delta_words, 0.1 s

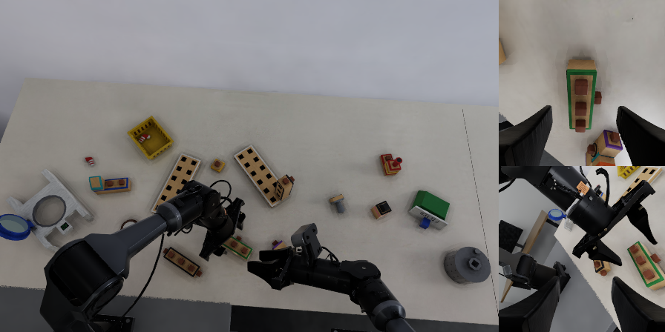R 26 790 107, -90 38 22, 44 76 47, 55. L -45 900 179, 22 97 -14, 52 1 85, 66. Camera 966, 0 92 39, 100 0 0

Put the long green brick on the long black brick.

R right 0 open 1 L right 0 tipaway 0 open 1
